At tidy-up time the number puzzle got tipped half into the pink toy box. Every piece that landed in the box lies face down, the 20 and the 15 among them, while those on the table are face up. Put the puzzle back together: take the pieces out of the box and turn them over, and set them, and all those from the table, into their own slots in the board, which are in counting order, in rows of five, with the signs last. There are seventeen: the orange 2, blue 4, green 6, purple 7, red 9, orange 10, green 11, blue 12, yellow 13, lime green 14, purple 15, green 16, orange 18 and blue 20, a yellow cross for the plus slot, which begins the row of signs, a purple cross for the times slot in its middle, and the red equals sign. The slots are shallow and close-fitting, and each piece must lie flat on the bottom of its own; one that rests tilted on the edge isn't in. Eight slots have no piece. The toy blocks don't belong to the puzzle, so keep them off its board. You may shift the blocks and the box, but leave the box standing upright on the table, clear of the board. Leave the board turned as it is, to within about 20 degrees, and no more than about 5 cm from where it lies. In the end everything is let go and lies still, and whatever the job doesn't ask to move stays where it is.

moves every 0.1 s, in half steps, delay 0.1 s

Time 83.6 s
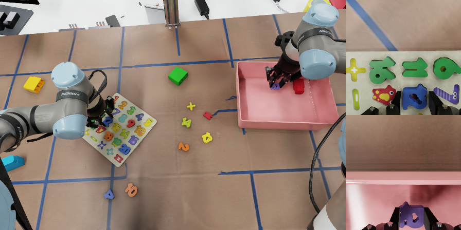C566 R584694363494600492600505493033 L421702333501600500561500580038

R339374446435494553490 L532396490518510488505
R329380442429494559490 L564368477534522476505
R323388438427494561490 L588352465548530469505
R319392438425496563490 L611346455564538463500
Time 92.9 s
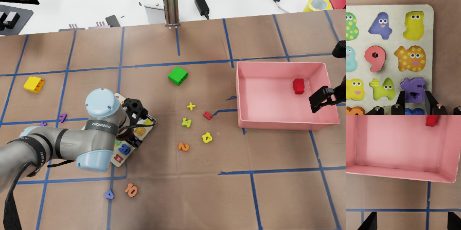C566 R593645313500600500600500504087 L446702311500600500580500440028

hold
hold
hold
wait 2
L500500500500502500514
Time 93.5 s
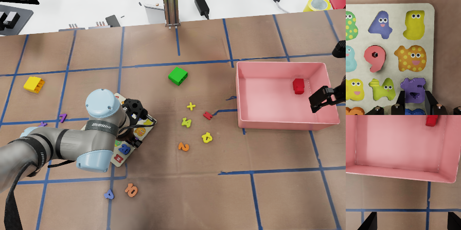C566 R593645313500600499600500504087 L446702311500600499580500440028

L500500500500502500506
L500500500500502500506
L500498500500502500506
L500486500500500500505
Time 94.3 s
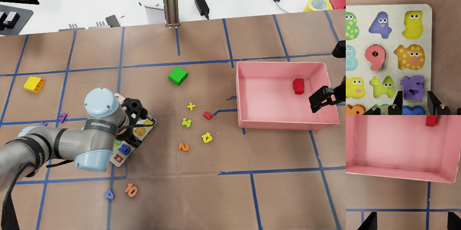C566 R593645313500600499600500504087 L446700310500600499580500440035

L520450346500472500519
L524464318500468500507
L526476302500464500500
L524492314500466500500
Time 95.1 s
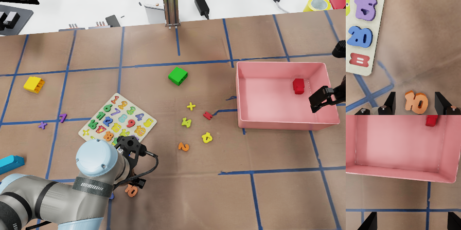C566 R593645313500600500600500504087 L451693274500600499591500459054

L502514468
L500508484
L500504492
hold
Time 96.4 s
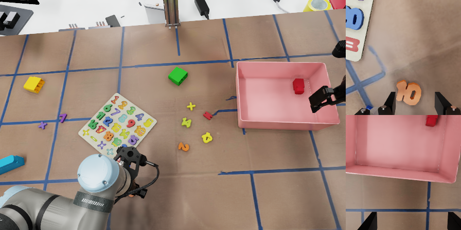C566 R593645313500600500600500504087 L452697269500600500593500462054

L488546502
L492534500
L496520500
L498512500
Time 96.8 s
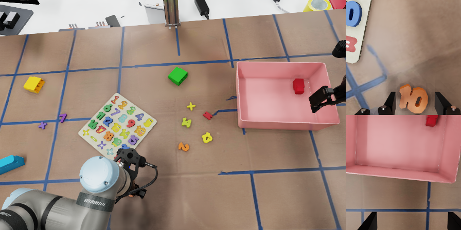C566 R593645313500600500600500504087 L450702269500600500593500462054

L498506500500502500460
L498504500500502500460
L498502500500502500460
hold
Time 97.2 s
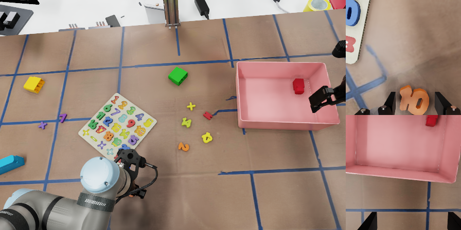C566 R593645313500600500600500504087 L450703269500600500592500462048

L500500500500500500460
L500500500500500500461
L500500500500500500461
L500486500500500500461
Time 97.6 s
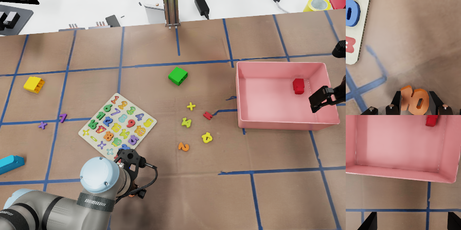C566 R593645313500600500600500504087 L450703269500600500592500461039

L500474500
L502454530
L505438562500498500490
L509442614500496500490
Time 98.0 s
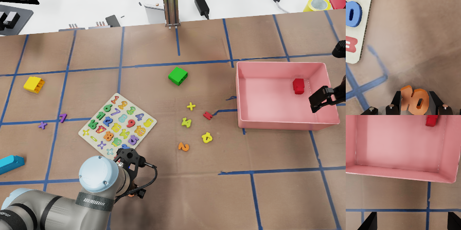C566 R593645313500600500600500504087 L450701270500600500592500461039

L512450654
L514466686500494500490
L516480704500494500490
L516494712500494500490
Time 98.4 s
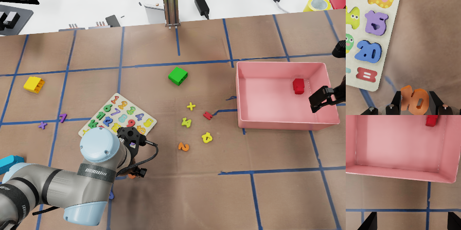C566 R593645313500600500600500504087 L451695286500600500593500463039

L516506712500494500490
L514518690500494500490
L512528668
L509534620
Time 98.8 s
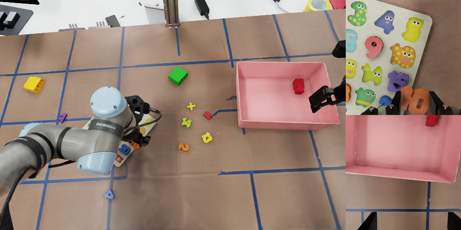C566 R593645313500600500600500504087 L453695311500600500594500465039

L505536582
L503528548
L502518526
L502510514
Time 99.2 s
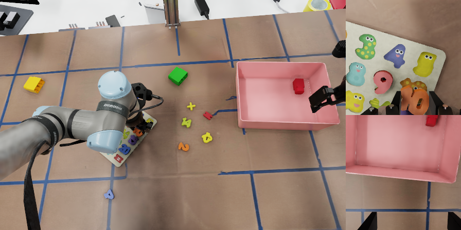C566 R593645313500600500600500504087 L454700323500600499594500466039

L502504508
L502500504
hold
hold
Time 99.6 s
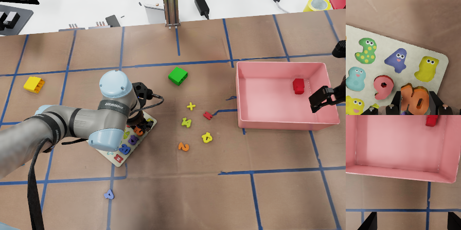C566 R593645313500600500600500504087 L454701324500600500594500466039

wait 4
L502504498
L502508496500498500490
L502510498
L502510498
L500510498
L500508498
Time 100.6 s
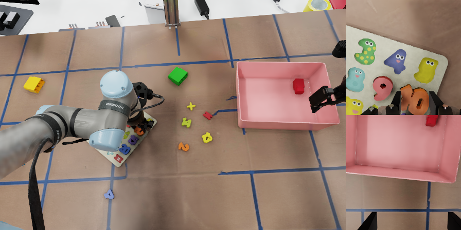C566 R593645313500600500600500504087 L454701324500600500594500467039

L500508498
L500506498
L500504498
L500504498
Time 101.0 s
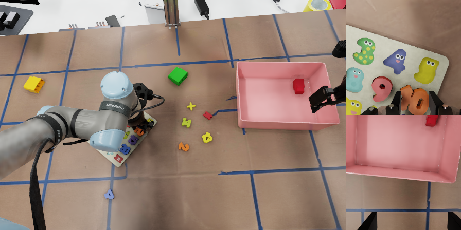C566 R593645313500600500600500504087 L454702324500600500594500467039

hold
L500502500
hold
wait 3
L500500502500500500514
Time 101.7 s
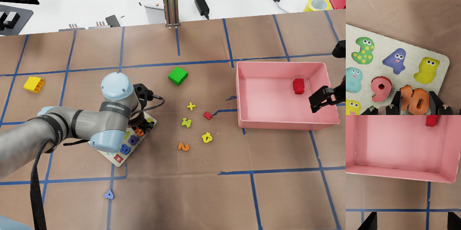C566 R593645313500600500600500504087 L454703324500600500594500467039

L500498502500500500507
L500498502500500500507
L500498502500500500507
L500486500500500500505
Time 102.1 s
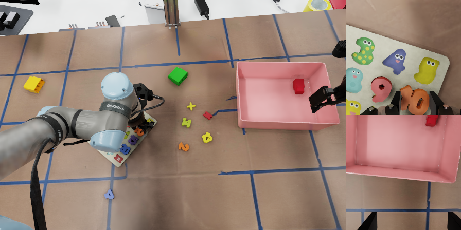C566 R593645313500600500600500504087 L454703324500600500594500467044

L502472500
L532454502500504500500
L564438505502506500500
L616440507502512500500
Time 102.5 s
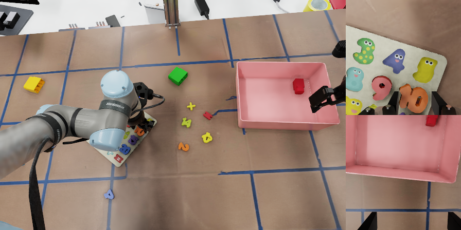C566 R593645313500600500600500504087 L455700324500600499594500467045

L658448510502516500500
L686462512500520500500
L702476512500522500500
L690492510500520500500
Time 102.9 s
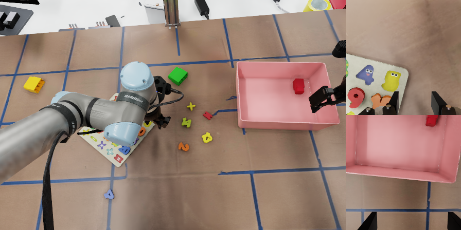C566 R593645313500600500600500504087 L472694325500600500592500461045

L672502508500518500500
L630514505500514500500
L594522503500510500500
L558520501
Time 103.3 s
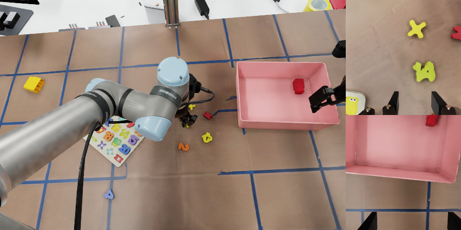C566 R593645313500600500600500504087 L493693327500600500589500454045

L532516500
L516510500
L508504500
hold
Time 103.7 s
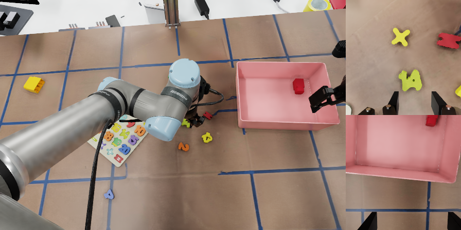C566 R593645313500600500600500504087 L498696327500600500588500452045

hold
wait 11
L498518504500498500500
L496534506
L496546508500496500500
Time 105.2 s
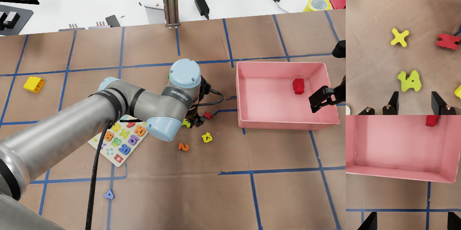C566 R593645313500600500600500504087 L498696327500600500588500452045

L496556508
L498546506
L498536504
L498524502
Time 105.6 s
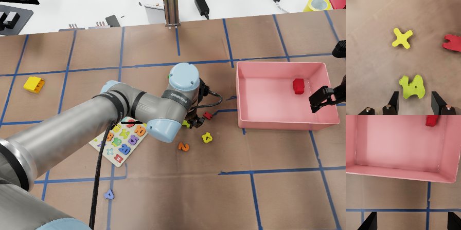C566 R593645313500600500600500504087 L498701328500600500588500453045

L500514500
L500510500500498500460
L500506500500498500460
L500506500500498500460
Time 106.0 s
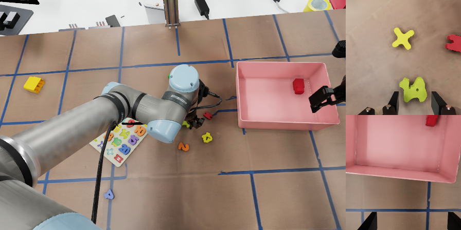C566 R593645313500600500600500504087 L498703328500600500589500454045

hold
L500502500500500500467
L500502498500500500469
L500502498500500500469
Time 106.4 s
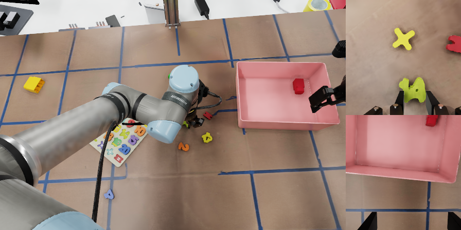C566 R593645313500600500600500504087 L498703328500600500589500454031

L498486498498500500469
L496472496
L462454492498504500490
L428438487500506500490
L376438481502512500490
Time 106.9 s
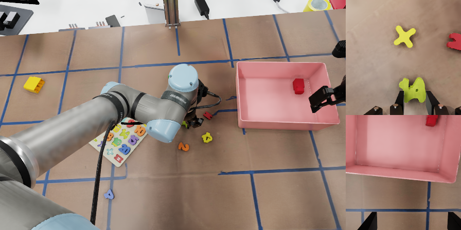C566 R593645313500600500600500504087 L496701327500600500589500454031

L334448470502514500490
L302464464502516500490
L284478462502518500490
L278492459502518500490
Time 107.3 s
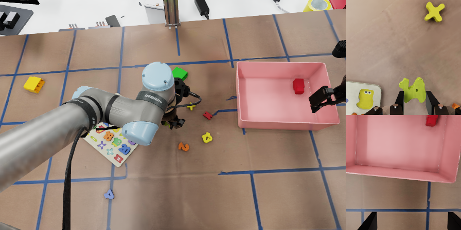C566 R593645313500600500600500504087 L478695325500600500586500450031

L276500459502520500490
L298512462500518500490
L320522466500516500490
L368528474500512500490
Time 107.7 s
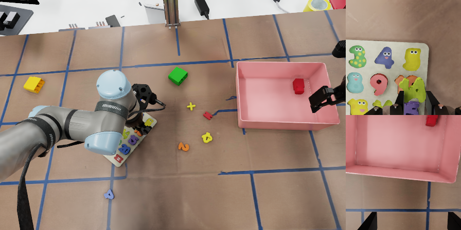C566 R593645313500600500600500504087 L452696320500600500582500443031

L410532483500508498490
L448524489
L472516496
L486508498
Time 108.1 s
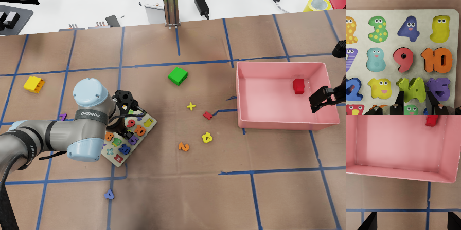C566 R593645313500600500600500504087 L439699318500600500580500440031

L494504500
hold
hold
hold
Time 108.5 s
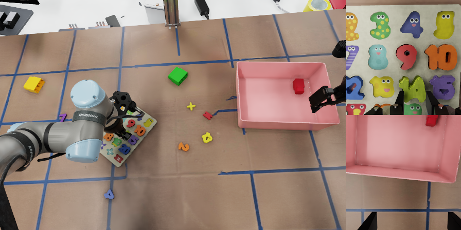C566 R593645313500600500600500504087 L438700317501600500580500440031

hold
L500502500
L500508502
L498508502
L498510500
L500508500
L500506500
L500504500
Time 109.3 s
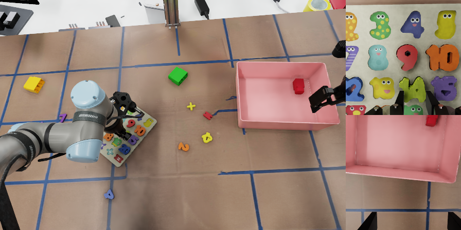C566 R593645313500600500600500504087 L437701318501600500580499440031

hold
L500502500
L500504500
hold
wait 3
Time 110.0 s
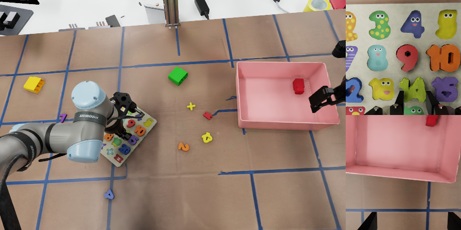C566 R593645313500600500600500504087 L437702318501600500580499440031

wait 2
L500500500500500500514
L500500500500500500506
L500500500500500500506
L500500500500500500506
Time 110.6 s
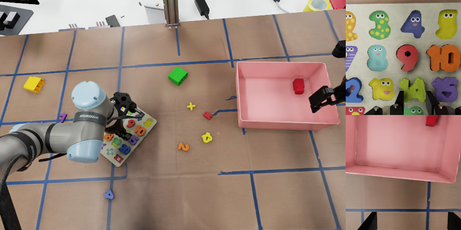C566 R593645313500600500600500504087 L437702318501600500580499440032

L500488500500500500505
L500474500
L470458504500498500500
L442442509502494500500
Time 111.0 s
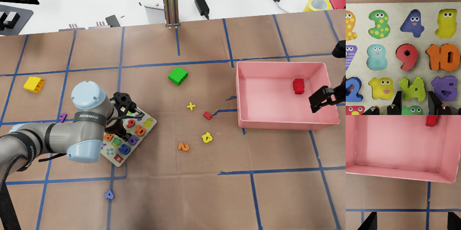C566 R593645313500600500600500504087 L437701317501600500580499440037

L392442517502490500500
L352446522502484500500
L322456528500482502500
L302466530500478502500
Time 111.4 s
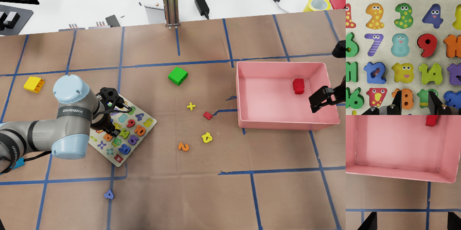C566 R593645313500600500600500504087 L426695319501600500582500443037

L292474532500478502500
L286480532500478500500
L282486530500478500500
L282492530500478500500
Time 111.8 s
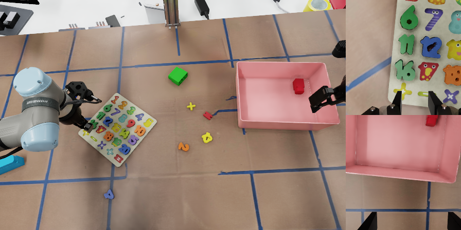C566 R593645313500600500600500504087 L402692323500600500587500450037

L286500528500478500500
L290504528500478500500
L314512526500480500500
L334518522500482500500
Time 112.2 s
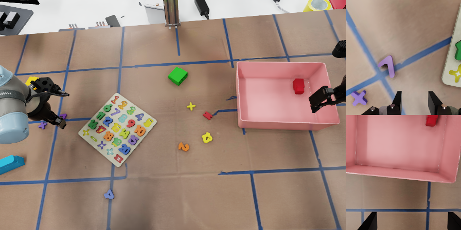C566 R593645313500600500600500504087 L379691326500600500591500458037

L378522517500486500500
L412526511500490500500
L446520507
L468514506
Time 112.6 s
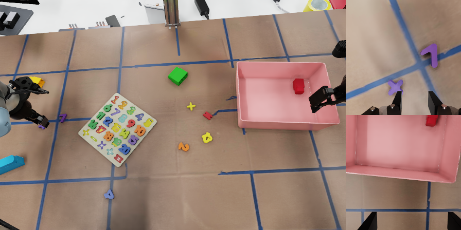C566 R593645313500600500600500504087 L360694329500600500594500465037

L484508504
L492502504
L496500502
hold
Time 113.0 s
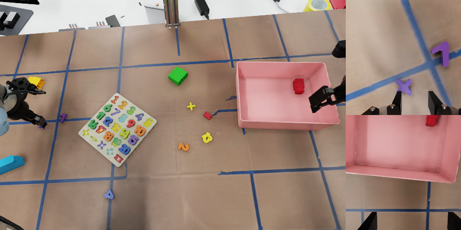C566 R593645313500600500600500504087 L357696329500600500594500466037

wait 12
L492508504
L484514510
L478530514
L472546516
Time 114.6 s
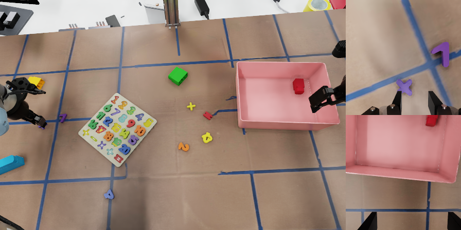C566 R593645313500600500600500504087 L357696329500600500594500466037

L478548514
L484548510
L490534506
L492522504
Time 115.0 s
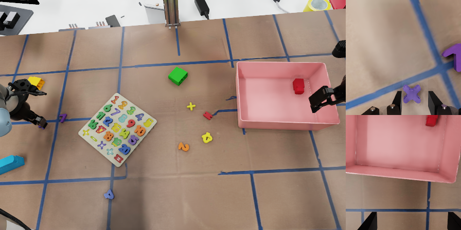C566 R593645313500600500600500504087 L355701331500600500594500466037

L494512502500498500463
L496508500500498500463
L498504500500498500463
L498504500
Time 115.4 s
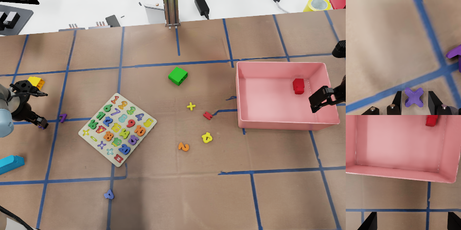C566 R593645313500600500600500504087 L354703331500600500594500466031

L498502500500500500475
L498502500500500500475
L498502500500500500475
L500490498
L500500500
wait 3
L500488500
L500474500
L528458490500504500490
L556440481500508500490
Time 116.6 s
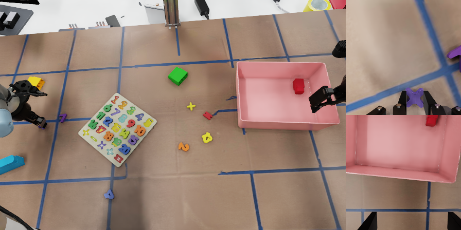C566 R593645313500600500600500504087 L354702331500600500594500466024

L604442465500514500490
L645450450500518500490
L675464440500522500490
L693476432500524500490
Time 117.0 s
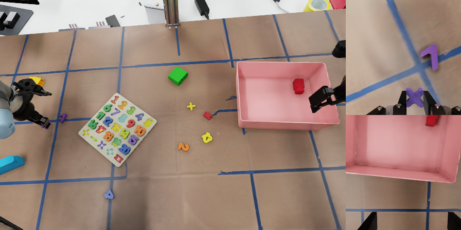C566 R593645313500600500600500504087 L364696328500600500592500462024

L703486428500526500490
L707494426502528500490
L705502426502528500490
L701508428502528500490
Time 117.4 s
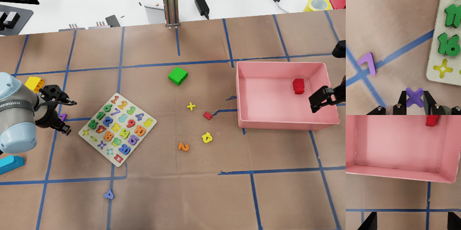C566 R593645313500600500600500504087 L388694320500600500588500453024

L679518436500524500490
L657524444500520500490
L614530457500514500490
L578532471500510500490
